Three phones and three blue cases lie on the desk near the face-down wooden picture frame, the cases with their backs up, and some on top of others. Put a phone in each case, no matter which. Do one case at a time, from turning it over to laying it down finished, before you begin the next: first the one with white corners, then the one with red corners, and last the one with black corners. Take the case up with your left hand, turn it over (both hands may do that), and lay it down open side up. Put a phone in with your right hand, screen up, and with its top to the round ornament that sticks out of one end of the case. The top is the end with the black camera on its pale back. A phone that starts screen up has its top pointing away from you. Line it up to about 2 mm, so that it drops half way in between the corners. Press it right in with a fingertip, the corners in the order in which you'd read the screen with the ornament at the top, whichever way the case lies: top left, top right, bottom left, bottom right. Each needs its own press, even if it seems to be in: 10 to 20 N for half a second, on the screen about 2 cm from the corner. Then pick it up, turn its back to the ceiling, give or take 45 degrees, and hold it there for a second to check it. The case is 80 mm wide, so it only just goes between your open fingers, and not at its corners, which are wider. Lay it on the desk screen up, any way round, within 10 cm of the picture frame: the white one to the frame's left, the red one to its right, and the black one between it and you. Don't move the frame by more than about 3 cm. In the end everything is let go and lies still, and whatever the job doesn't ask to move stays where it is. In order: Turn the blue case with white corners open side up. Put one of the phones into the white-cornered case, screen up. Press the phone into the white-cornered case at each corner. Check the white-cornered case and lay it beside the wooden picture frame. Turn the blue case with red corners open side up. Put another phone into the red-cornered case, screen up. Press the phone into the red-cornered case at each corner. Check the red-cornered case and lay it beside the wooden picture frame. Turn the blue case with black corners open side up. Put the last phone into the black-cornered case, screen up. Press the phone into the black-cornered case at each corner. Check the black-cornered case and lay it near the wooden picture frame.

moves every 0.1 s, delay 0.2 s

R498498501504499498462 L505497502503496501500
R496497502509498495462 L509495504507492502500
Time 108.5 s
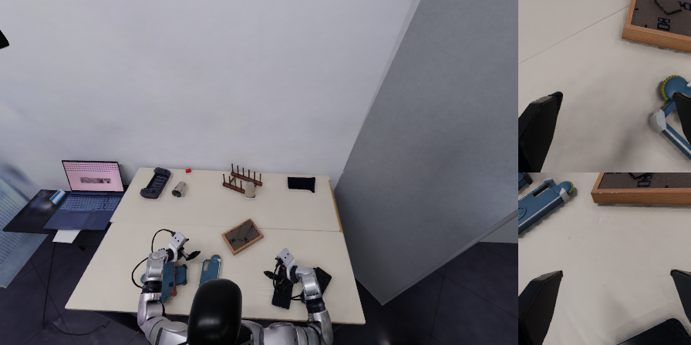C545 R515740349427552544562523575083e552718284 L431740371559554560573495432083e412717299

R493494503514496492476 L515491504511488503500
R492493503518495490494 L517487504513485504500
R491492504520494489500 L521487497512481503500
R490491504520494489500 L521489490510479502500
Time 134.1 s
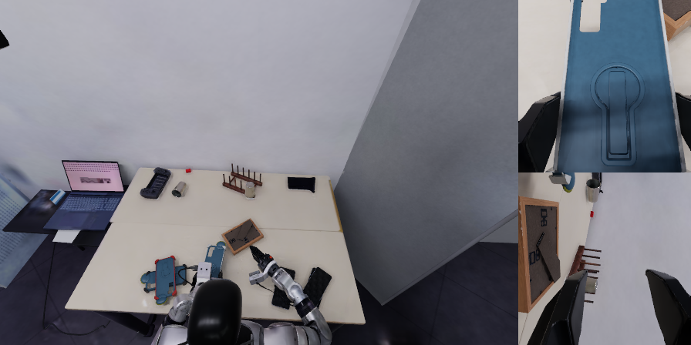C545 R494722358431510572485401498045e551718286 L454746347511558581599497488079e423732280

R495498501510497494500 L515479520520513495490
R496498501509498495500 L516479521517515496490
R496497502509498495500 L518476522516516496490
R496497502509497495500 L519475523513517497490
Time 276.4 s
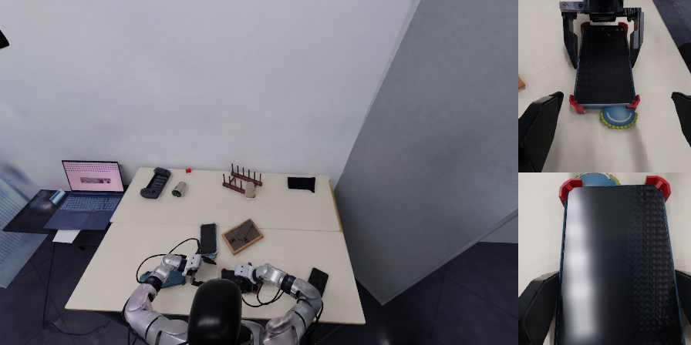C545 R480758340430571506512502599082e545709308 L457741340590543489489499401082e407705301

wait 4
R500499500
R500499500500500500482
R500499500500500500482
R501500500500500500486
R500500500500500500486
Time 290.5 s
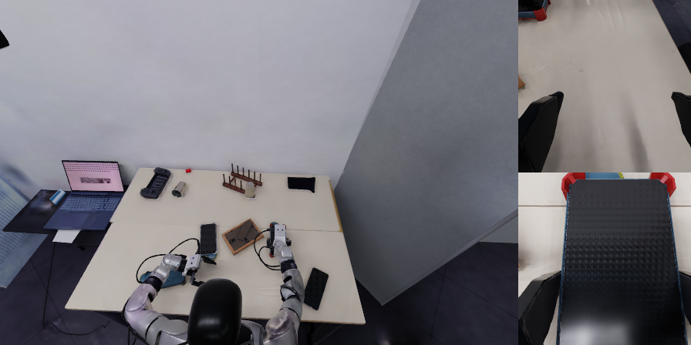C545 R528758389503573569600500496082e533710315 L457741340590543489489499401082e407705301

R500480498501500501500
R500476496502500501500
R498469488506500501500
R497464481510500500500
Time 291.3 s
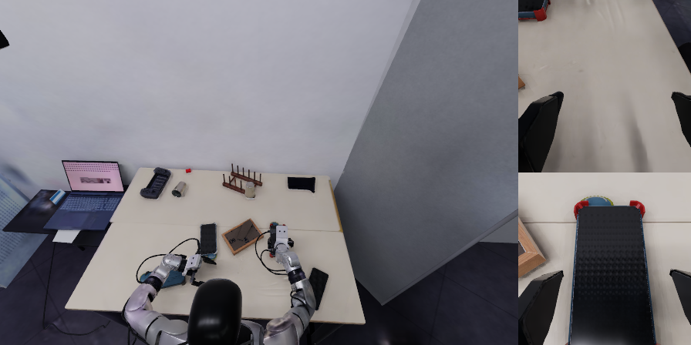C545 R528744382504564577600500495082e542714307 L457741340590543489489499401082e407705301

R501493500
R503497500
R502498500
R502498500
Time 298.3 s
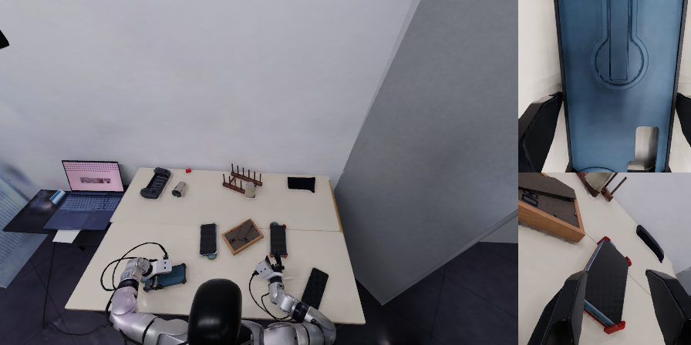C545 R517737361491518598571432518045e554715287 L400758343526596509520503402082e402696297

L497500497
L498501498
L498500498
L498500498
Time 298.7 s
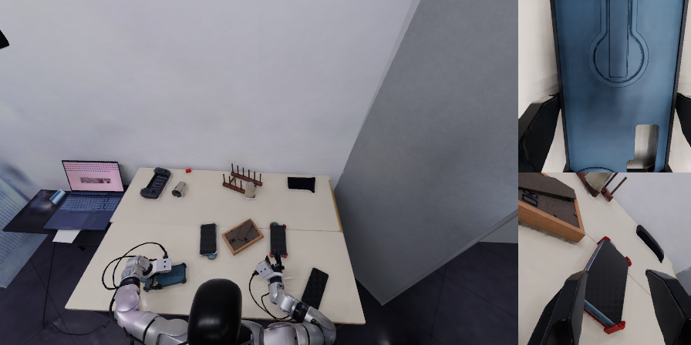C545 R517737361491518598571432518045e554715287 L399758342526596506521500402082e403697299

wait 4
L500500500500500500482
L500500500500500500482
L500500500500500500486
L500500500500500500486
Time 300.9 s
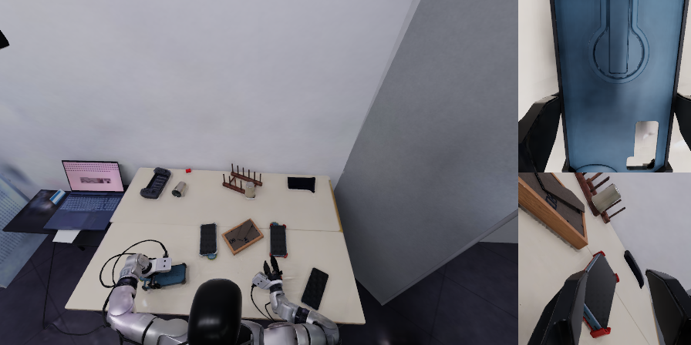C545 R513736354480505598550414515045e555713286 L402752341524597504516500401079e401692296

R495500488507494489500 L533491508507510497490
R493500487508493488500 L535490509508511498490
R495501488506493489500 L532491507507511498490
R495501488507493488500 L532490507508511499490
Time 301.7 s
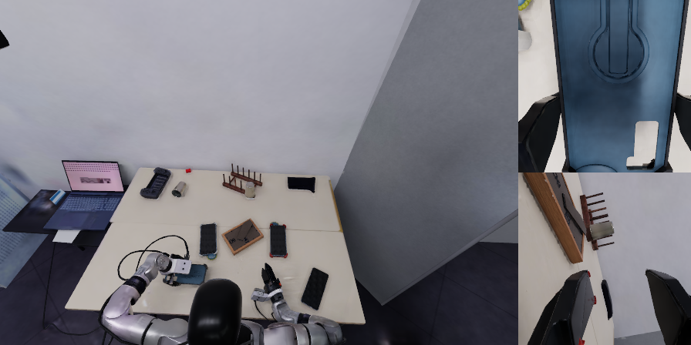C545 R508736346463496593521402504045e557711285 L424747343531595509490513401079e401689295

R494500489507494489500 L531491507508511498490
R495500488507493488500 L532491507509511497490
R494501486508492486500 L536489508511512496490
R491501483510490483500 L545487508513515495490
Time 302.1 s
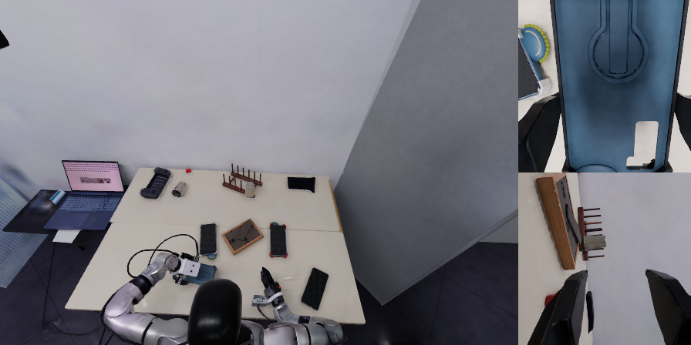C545 R506735342455493589507400496045e557710285 L434745344533593513478521405079e401689296

R491501482510490482500 L545487508513515496490
R492501482511490482500 L544487507513515495490
R492501481511490482500 L544487507514515495490
R491501481511490482500 L542487507514514494490
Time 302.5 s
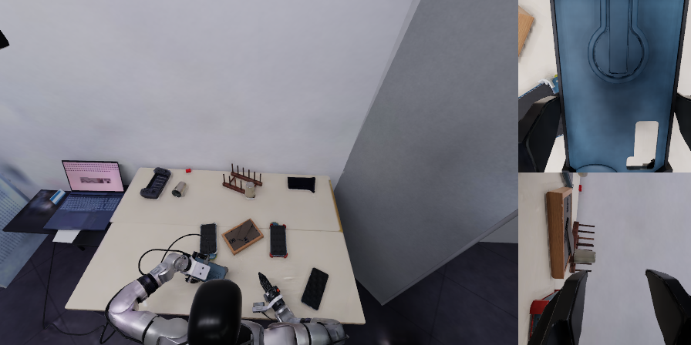C545 R503735337444493583490402485045e558708285 L447743345540590517465532412079e403691299

R492502482510491483500 L540487507513513494490
R495502487507494488500 L529489506510510496490
R496502488505494490500 L524490505509508496490
R497502490505495490500 L522491504508508496490e506509507
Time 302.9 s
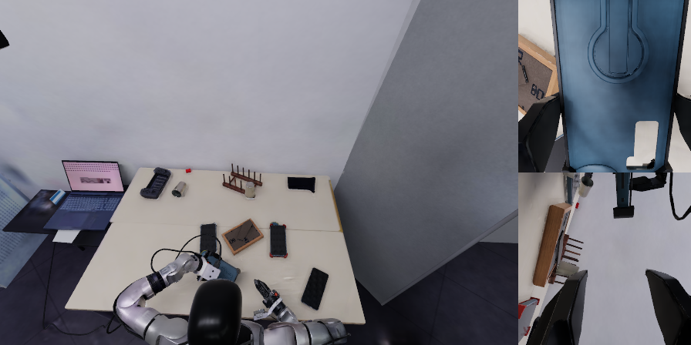C545 R500735332434495575474408470045e559707285 L460740346548585522455545423079e405694303

R497502490505495490500 L523491503507508496490e506510507
R497502491504496492500 L521490503507507496490
R499502493502497495500 L513491504506504498490
R499502494502498496500 L512492503505504498490
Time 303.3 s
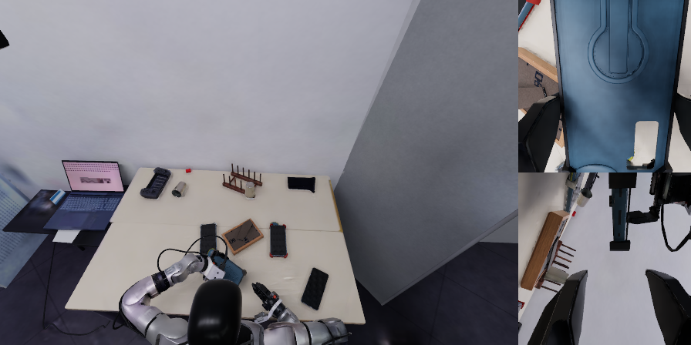C545 R498735329429497571466413463045e559706285 L466739347552582523450552430079e407696305

R500502495501498496500 L513492503505504497490
R499502495502498495500 L515492503505504496490
R499502494502498495500 L514492503505505497490
R499501494502497495500 L514492503505505497490
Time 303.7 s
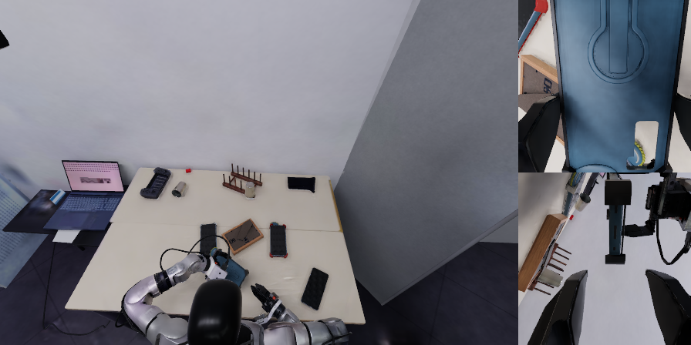C545 R498735327427498569464416459045e559705285 L469739347554581524449554434079e408697306

R500501495501498496500 L512492502504504497490
R500502496 L509493502503503498490
R500502496 L507493502503502498490
R501502497 L506494502503502498490
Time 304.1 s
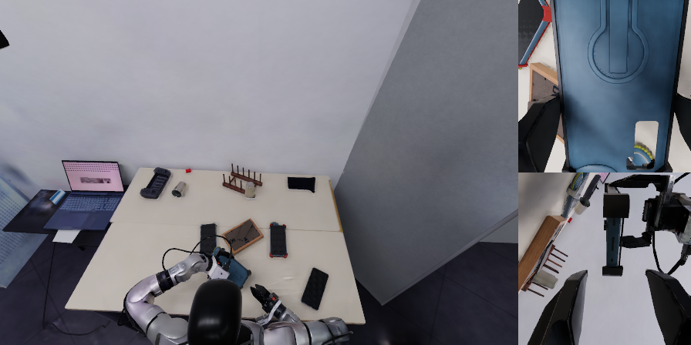C545 R497735326426500567461419456045e560704285 L471738348556579524448557437079e409698307

R501502498 L506494501503502498490
R501502498 L506494501502501498490
R501501498 L504495501
L503496501
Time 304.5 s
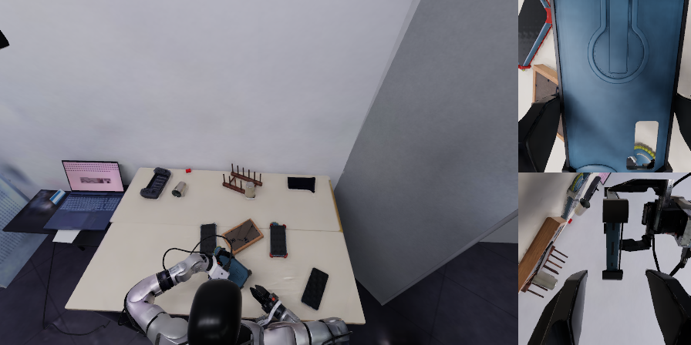C545 R497735326425501566460419456045e560704285 L472738348557578525447558438079e409698307

L503497500
L502498500
hold
hold
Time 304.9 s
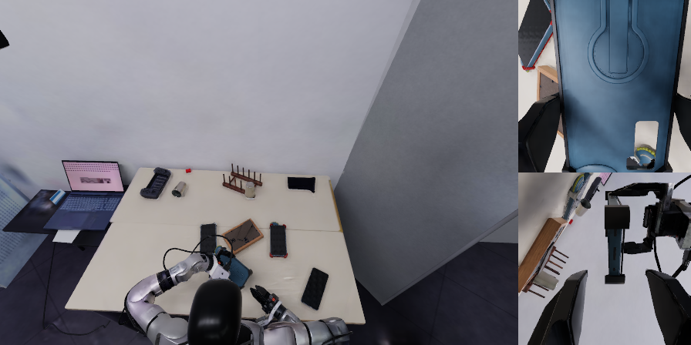C545 R497735326425501567460419457045e560704285 L473737348558578525448559438079e409698307

hold
R495499505
R489498509499499500500
R483498514
R482498514
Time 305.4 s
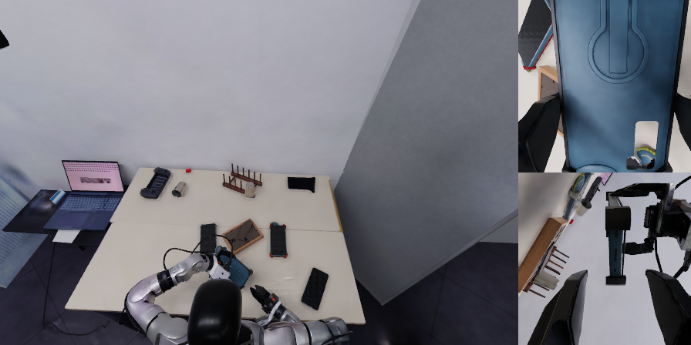C545 R497735326425501567460419457045e560704285 L473736348558578526448559438079e409698307

R486498512
R489499510
R490499510
R490499509
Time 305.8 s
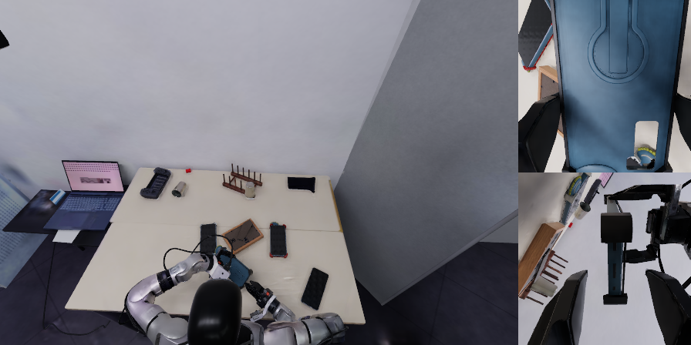C545 R492735330425502566461418458045e558706289 L473736348558578526448559438079e409698307

R491499509500500499500
R494499506
R494499506
R493498506
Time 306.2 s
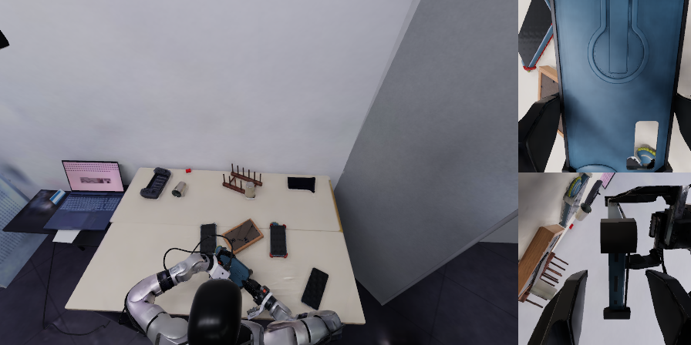C545 R489735333425503566460418458045e557708291 L473736348558578526448559438079e409698307

R492498508
R494498507
R496498505
R498498504
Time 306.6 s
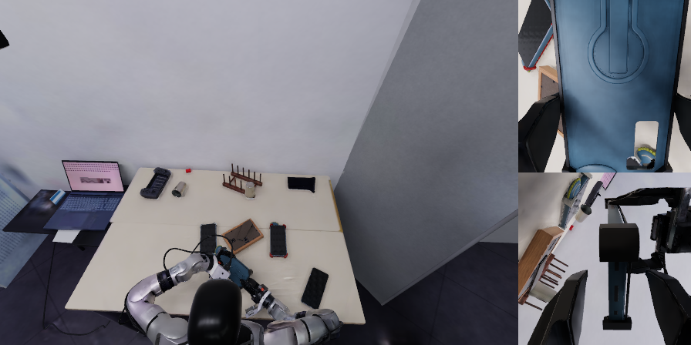C545 R487735334425503566460418458045e556709292 L473736348558578526448559438079e409698307

R498498504501500501460
R498498504501500501460
R499498504501500500470
R500499503500500500487
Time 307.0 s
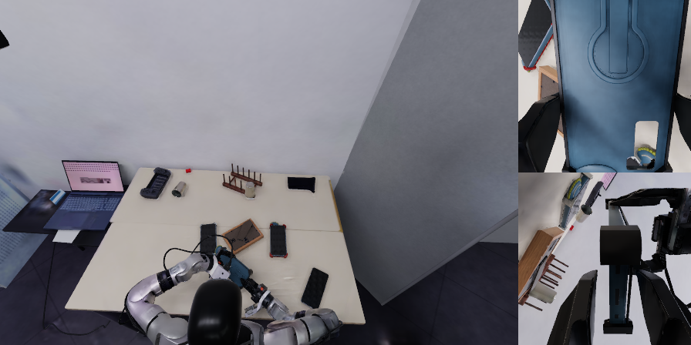C545 R487735334424503565460418458021e556709292 L473736348558578526448559438079e409698307

R500499502500500500487
R500499502500500500487
hold
hold
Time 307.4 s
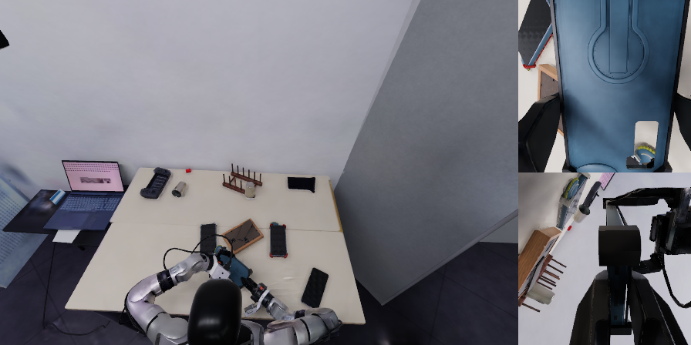C545 R486735335424503565461419457013e555709292 L473736348557578526448559438079e409698307

hold
hold
L501500499500501500514
hold
hold
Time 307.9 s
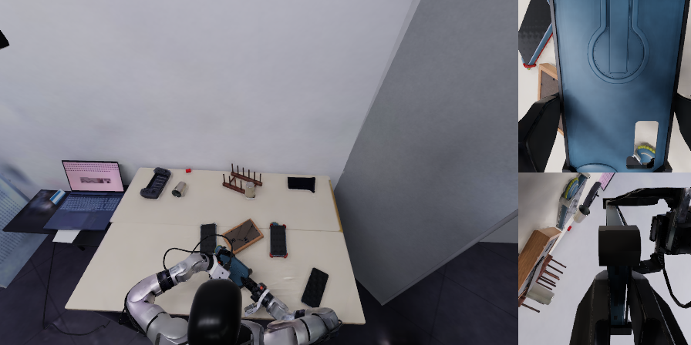C545 R486735335424503565461419457013e555709293 L473736348557578526448559438079e409698307

R499499498 L496502503
R499499498 L496502503
R499499498 L497502502
R499499498 L496497499499500500500
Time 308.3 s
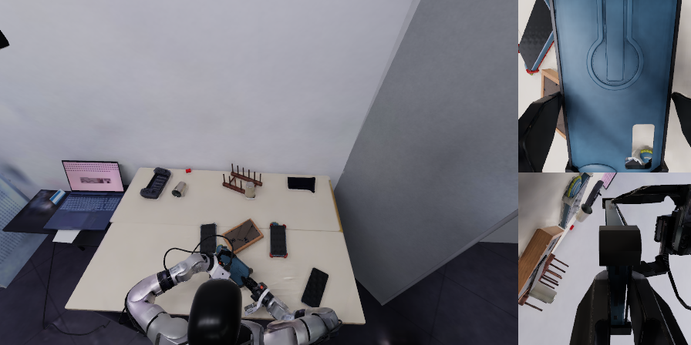C545 R487735335425504566460418459013e555709293 L474736348559577525447560440082e409698308

L495493495498502499500
L495489493495506495500
L497487491492508491500
L498488491489511488500
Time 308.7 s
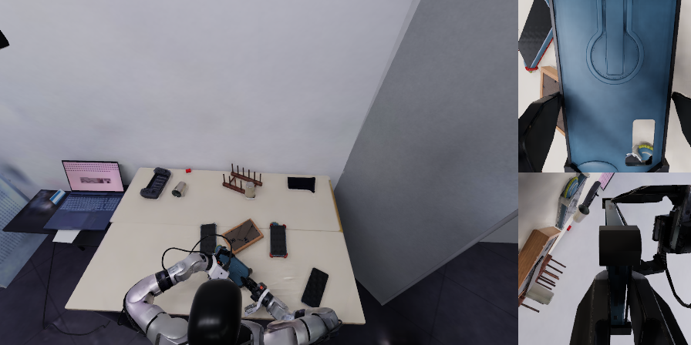C545 R486735335424503565461419457013e555709293 L472735347559577524447559439082e408697307

L498489492488512487500
L498488493488512486500
L498488492489512486500
L499491494493508490500
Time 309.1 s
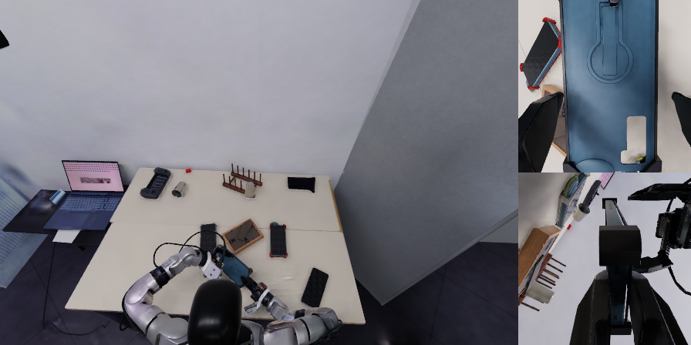C545 R486735335424502565460419457013e555709293 L471732345569572507446558439082e408697307

L499491495493507491500
L499491495492508490500
L499491496493507490500
L499490497494507490500
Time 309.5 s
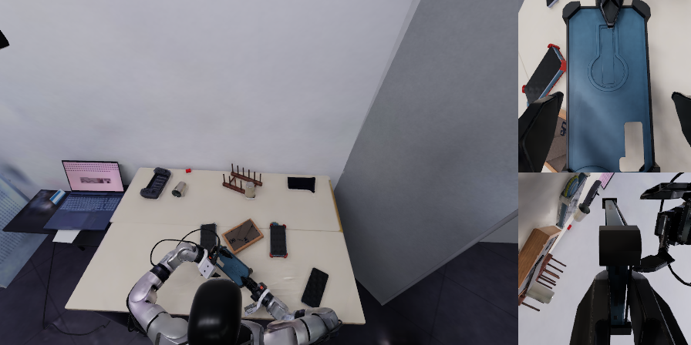C545 R486735335424503565460419457013e555709293 L470730343577564492446557438082e410699308

L498490496493507491500
R501501500483501514490 L500492497495505493500
R501501500466501529490 L499493499498502495500
R501499501454502539490 L500495500
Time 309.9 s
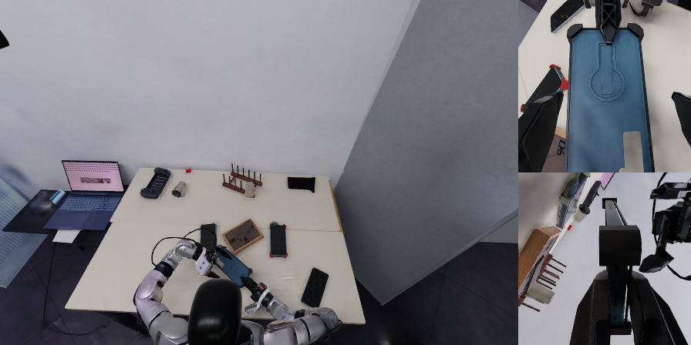C545 R486735335424503565462417459013e556709293 L470728341581555480446557438082e413702311

R500498502451502542490 L501496500
R499497502451502543490 L502496500
R499496502451502544490 L502496500
R501497503451503543490 L502497500
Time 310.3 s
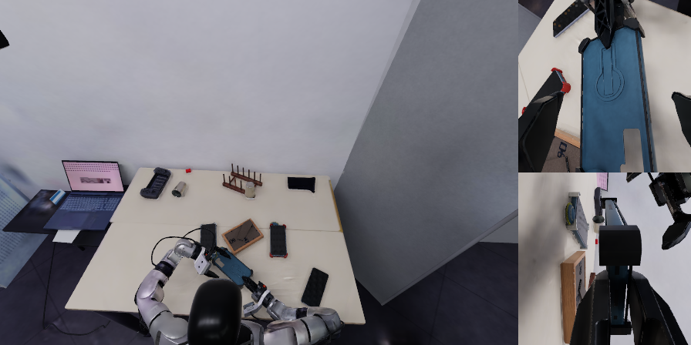C545 R486736334424504565502400509013e557707292 L469727341582553478446557438082e414702311

R502497504451503543490 L501498500e499493501
R502496504451503543490 Le498492501
R501495504451502543490
R501495504451503544490 L499502499
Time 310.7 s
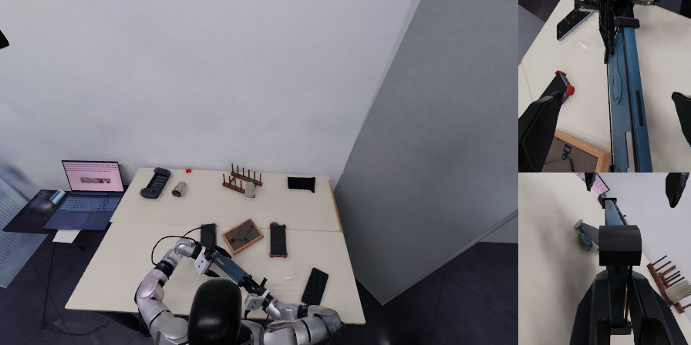C545 R486736334424505564547435560013e557707292 L470726341583552478447558439082e414701311

R502496504451503543490e498510493
R502497505451504543490
R503495506452504543490
R501493505452504544490
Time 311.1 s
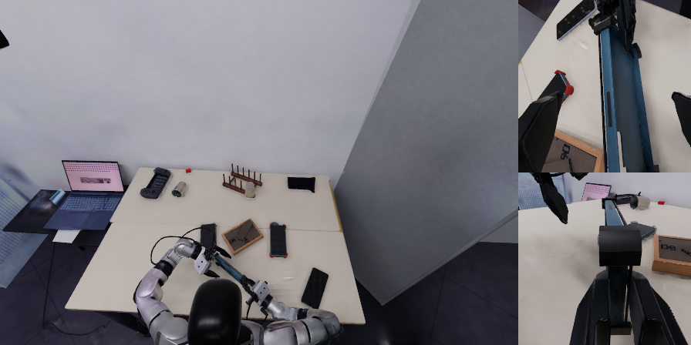C545 R486736334423506564564508577013e556709290 L470726341583552478447558438082e413700311

R502497503451503543490
R502499503468503528490
R501499502485501513490
R500498502497500504490
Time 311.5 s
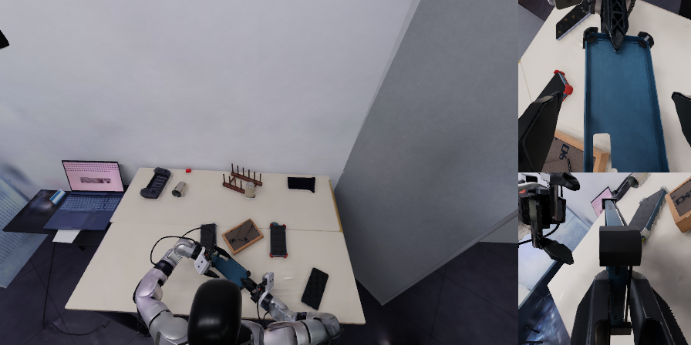C545 R486735335424504564545575549013e556710289 L470726341583552478447558438082e413700311

R499497501
R499497502
R499496502
R499497502
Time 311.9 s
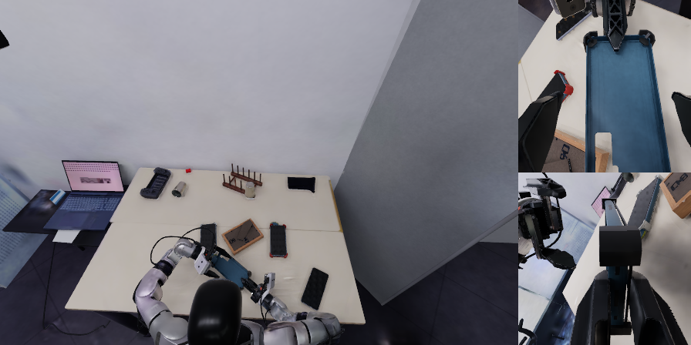C545 R487736335424504565540582541013e556710289 L470726341583552478447558438082e413700311

R500498501
hold
hold
hold
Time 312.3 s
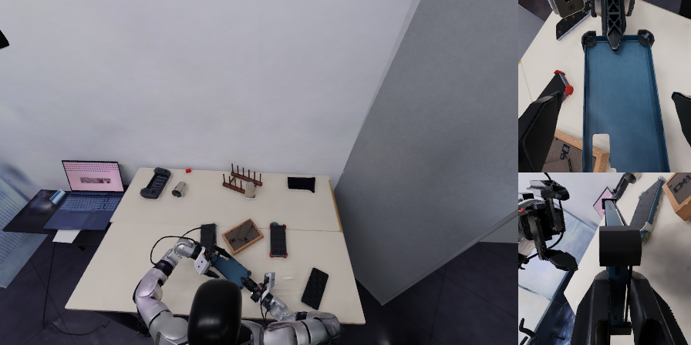C545 R486735335424503564539582542013e556710289 L470726341583552478447558438082e413700311

hold
L501503500502499499500
L502506499504498498500
L502509498506498498500
L501507498505499499500
L502506498505499498500
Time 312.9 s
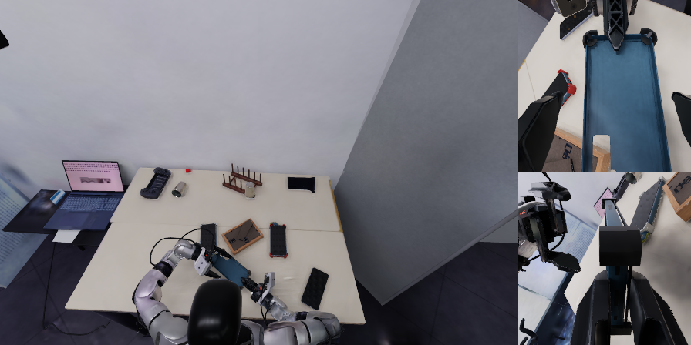C545 R487735335424503564539582542013e556710289 L470727341584551481450561438082e413701311

L502507498505498498500
L502509498505498498500
L503509498506498498500
L502507499505499498500
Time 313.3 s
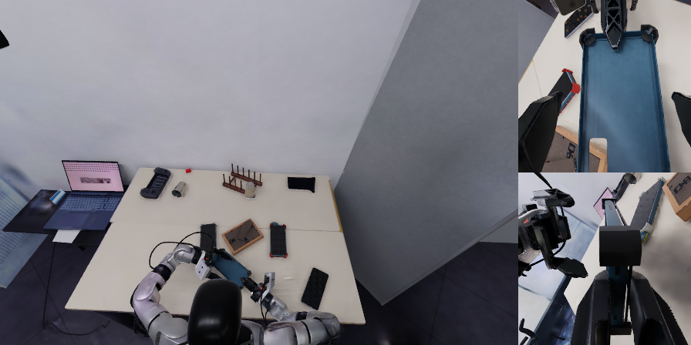C545 R487735335424503565539582542013e556710289 L471729341586549486453566441082e411702309

L502507499504499499500
L502508501503499499500
L503510501
L504509502
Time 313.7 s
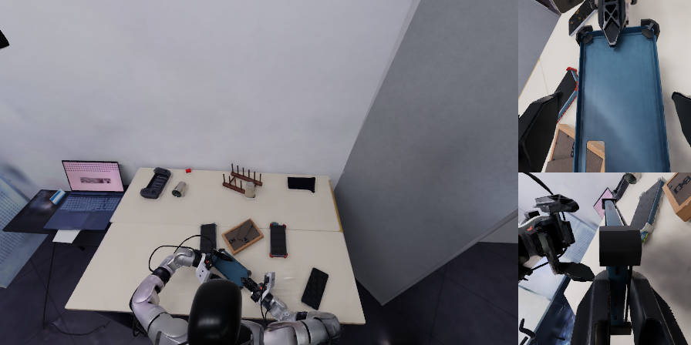C545 R487735335424503565539582542013e556710289 L472731340588547490456570444082e411704308

L503509503
L503510503
L503509504
L503507504
